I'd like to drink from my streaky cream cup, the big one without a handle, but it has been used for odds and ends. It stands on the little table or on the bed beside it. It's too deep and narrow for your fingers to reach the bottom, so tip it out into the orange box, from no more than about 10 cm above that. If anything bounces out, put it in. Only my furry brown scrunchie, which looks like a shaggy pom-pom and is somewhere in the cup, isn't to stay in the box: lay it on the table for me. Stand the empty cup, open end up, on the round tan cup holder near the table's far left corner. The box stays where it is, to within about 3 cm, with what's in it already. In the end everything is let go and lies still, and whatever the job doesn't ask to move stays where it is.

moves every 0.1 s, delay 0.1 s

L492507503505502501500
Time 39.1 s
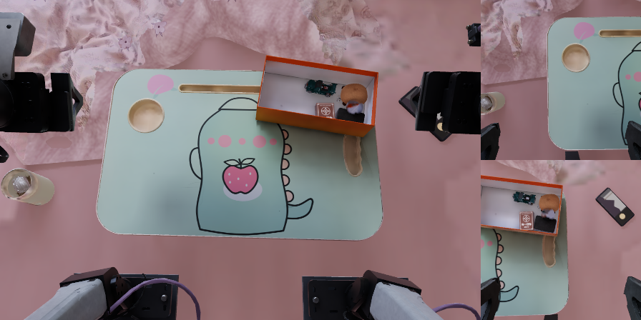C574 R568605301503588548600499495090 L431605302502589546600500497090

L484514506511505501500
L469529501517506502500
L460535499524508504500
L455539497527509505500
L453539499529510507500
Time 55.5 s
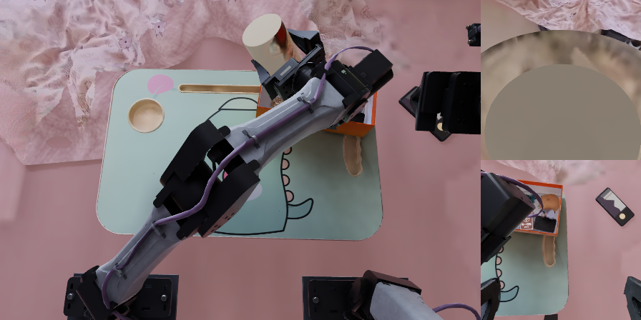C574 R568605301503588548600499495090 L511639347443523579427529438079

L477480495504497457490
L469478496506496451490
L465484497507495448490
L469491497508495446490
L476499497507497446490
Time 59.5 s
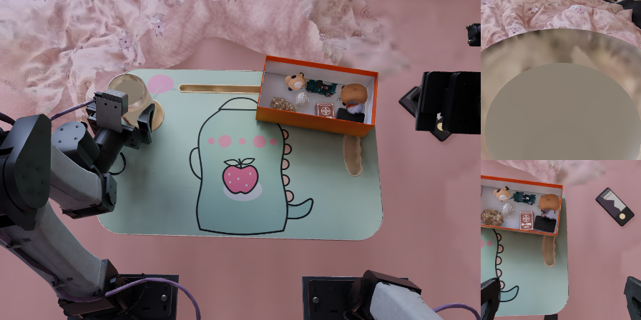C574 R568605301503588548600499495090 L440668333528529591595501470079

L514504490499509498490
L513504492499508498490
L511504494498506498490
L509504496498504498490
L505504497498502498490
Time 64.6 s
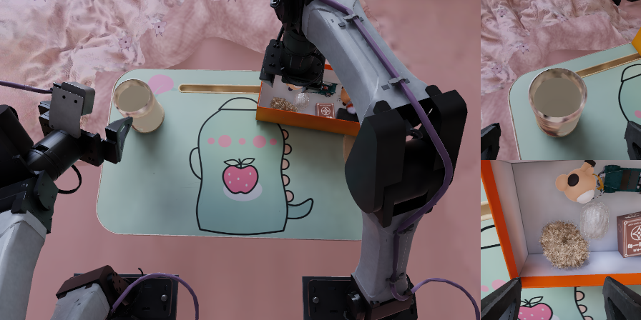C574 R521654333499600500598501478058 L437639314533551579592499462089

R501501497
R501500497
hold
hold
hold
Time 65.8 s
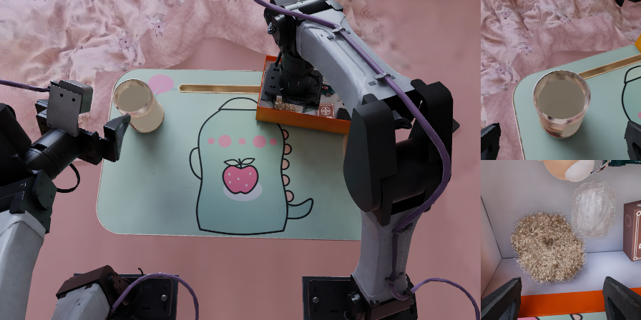C574 R523666328502600494598497478058 L437638314532551580593500463089

R494517510505499502500
R495515510504499502500
R496514508504499502500
R496514507503499501500
R497513505
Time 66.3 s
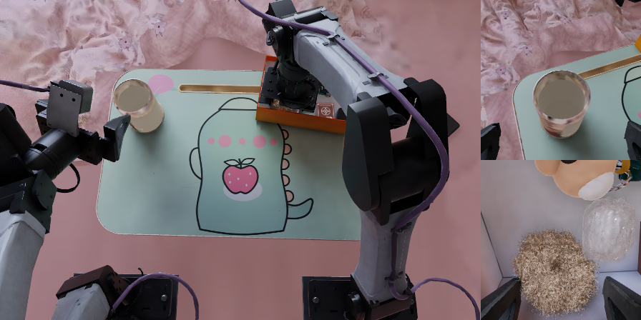C574 R522671329501600497598498479058 L437638314532551580593500463089

R497512504
R497513503
R497513502
R497511501
R497508500
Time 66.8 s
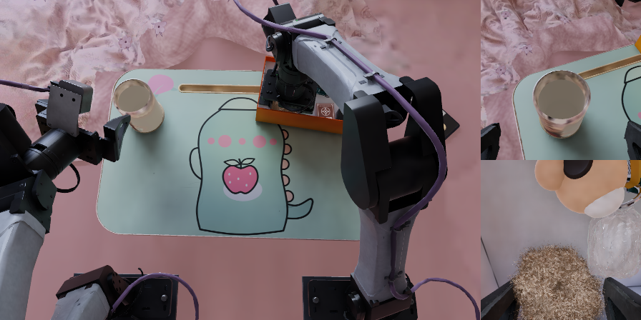C574 R522674330501600499598498479058 L437638314532551580593500463089

R497507500
R497506499
R497506499
R497505499
R497505499
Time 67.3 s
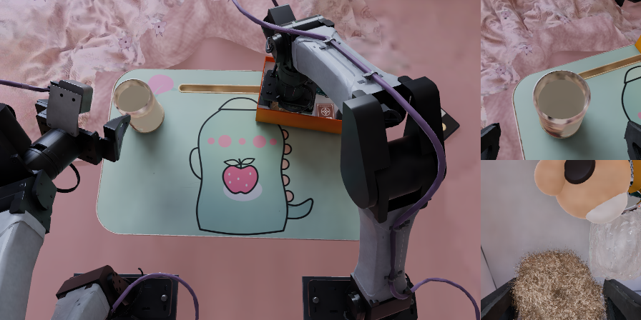C574 R522675331502600500598498479058 L437638314532551580593500463089

R497503498
R498502498
R499501498
R499500499
hold
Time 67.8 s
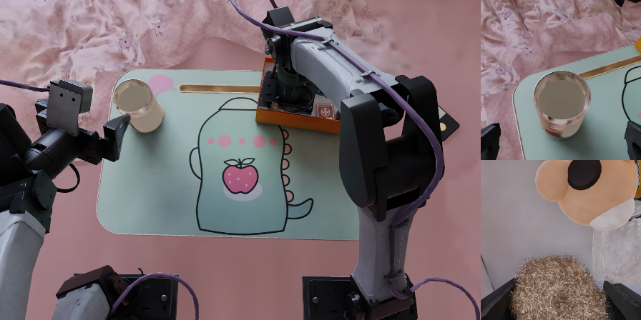C574 R522676331502600500598498479058 L437638314532551580593500463089

hold
R499500499499500501495
R499500499499500501495
R499499499499500501492
R500499500500500501492
R500499500500500500492
R500499501500500500492
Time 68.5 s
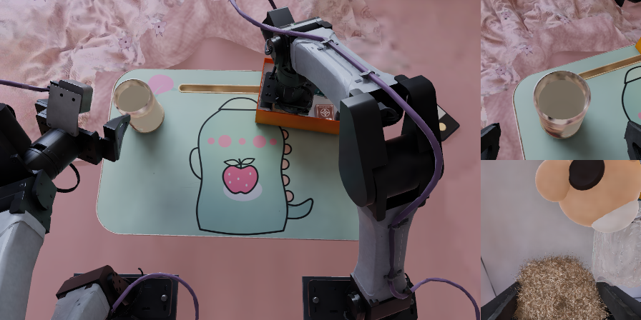C574 R522677330501600498598499480047 L437638314532551580593500463089

R501498501501500500492
R501498501501500500492
R501498502501500500492
R501498502501500500492
R501498502501500500495
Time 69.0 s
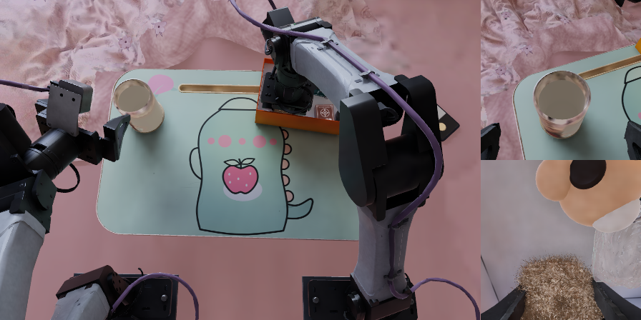C574 R521677330500600498598499480039 L437638314532551580593500463089

R501498502501500500495
R501498502501500500506
R501499501
R501499501
R501499501
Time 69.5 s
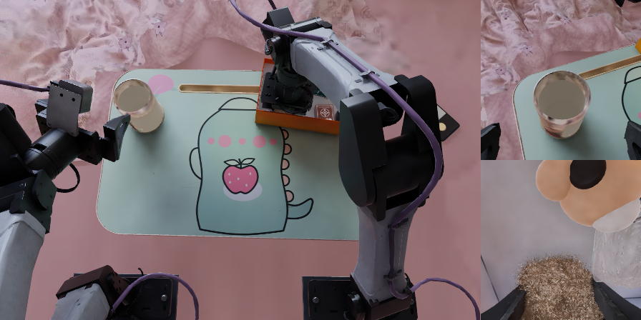C574 R521677330500600498598499480039 L437638314532551580593500463089

R501499501
R501499501
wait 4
R500498500
R500498500
R500498500
R501493501499500499500
R503487501498500499500
R504475502497500499500
R504466504496500499500
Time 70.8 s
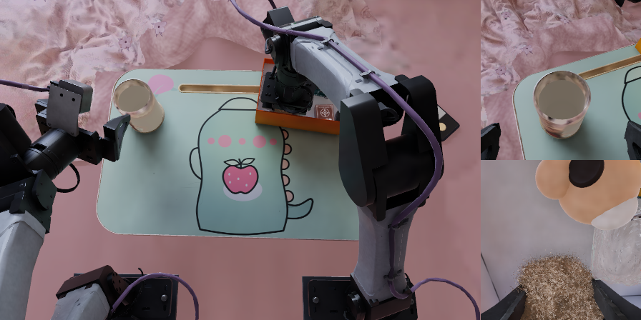C574 R521675330500600497598499480039 L437638314532551580593500463089

R504453503496500499500
R504445499496500498500
R501443499498499499500
R498442501500500500500
R491457484501501500500
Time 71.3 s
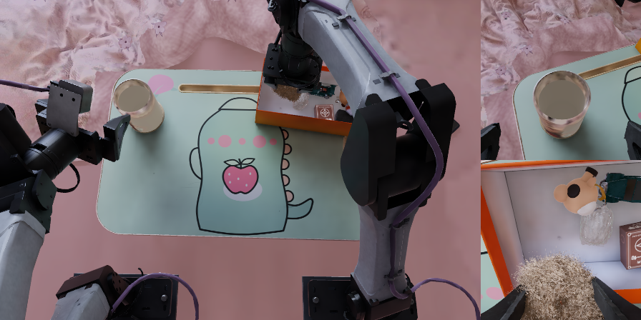C574 R521655334500600499598500479038 L437638314532551580593500463089

R485473464501502500500
R480494445
R473500445502502501500
R470508451506503503500
R469517453507505503500
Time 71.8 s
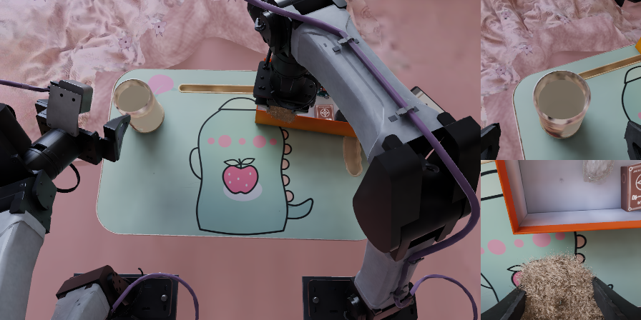C574 R516649315501600496598498480038 L437638314532551580593500463089

R468529455507504504500
R467538457508503505500
R474545469507502504500
R479547481506502504500
R483539498506503504500
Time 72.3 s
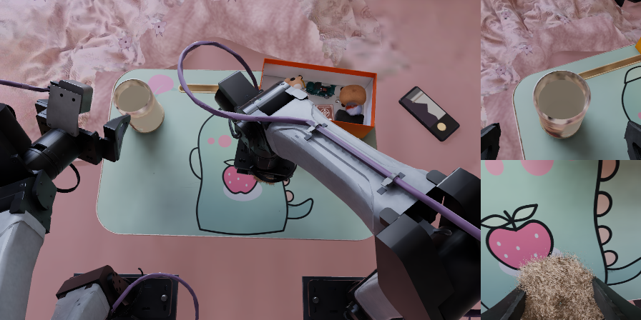C574 R509664291502600496598497482038 L437638314532551580593500463089

R487533504505503503500
R490526506503502502500
R494523504501501500500
R495516503
R495510503
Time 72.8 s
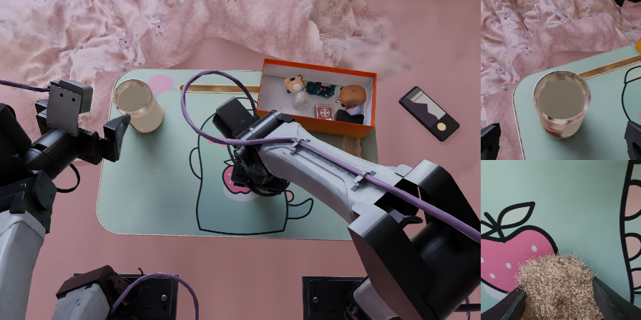C574 R507675289500600498598499480038 L437638314532551580593500463089

R495506503
R497506501
R497506501
R498506500
R498505501
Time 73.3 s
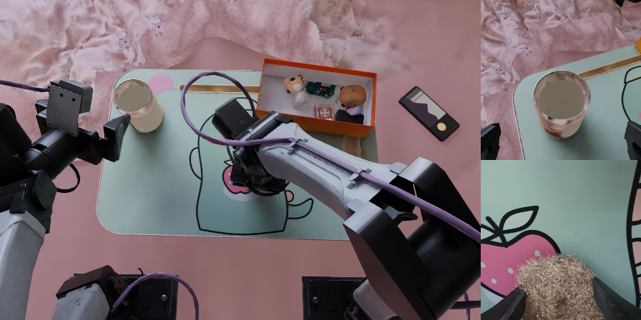C574 R506676289500600499598500480038 L437638314532551580593500463089

R499503501
R499500502
R499499502
R499499502
R499499502
R500499502
R500499502
R500499502
R500499502
R500499502
hold
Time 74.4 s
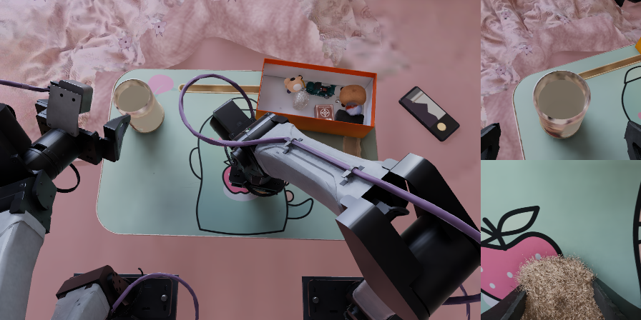C574 R506677289500600499598499480038 L437638314532551580593500463089

hold
hold
hold
R500500500500500500540
R500500500500500500540
R500500500500500500523
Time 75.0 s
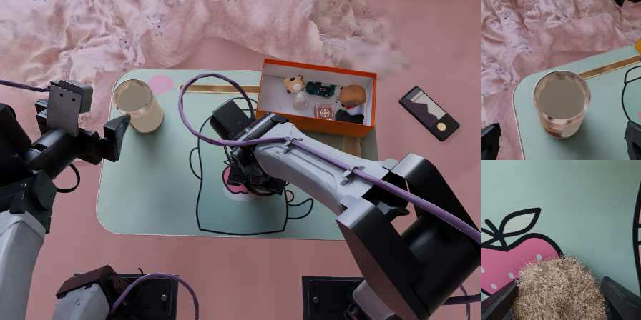C574 R506677289501600499598499480077 L437638314532551580593500463089

hold
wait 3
R503492497499500499500
R505485494497500498500
R510464493497500497512
R515445492497499497512
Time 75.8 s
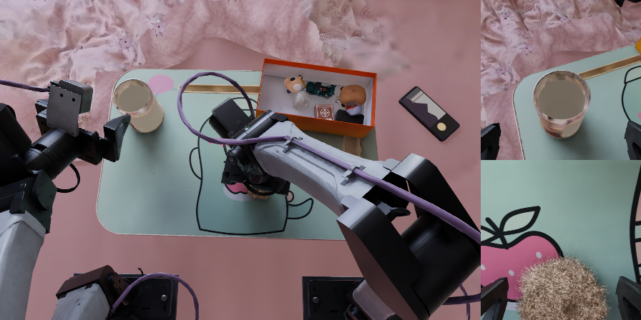C574 R506675289502600497598497480083 L437638314532551580593500463089

R524428496503497497506
R532419499508494497500
R545423500511493496500
R553429500512491495500
R559437501512490495500
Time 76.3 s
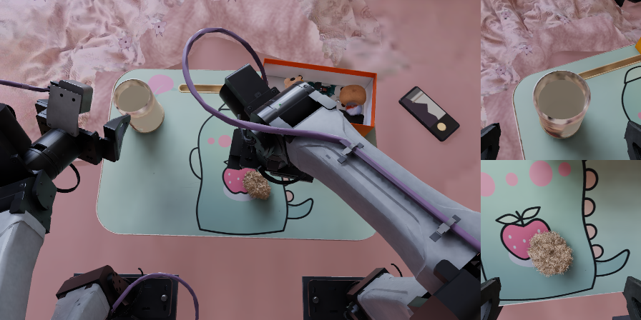C574 R515646293501599511599501483089 L437638314532551580593500463089

R561441503513489495500
R563445506514488495500
R564447507515487495500
R563450507515486496500
R560451506515485497500
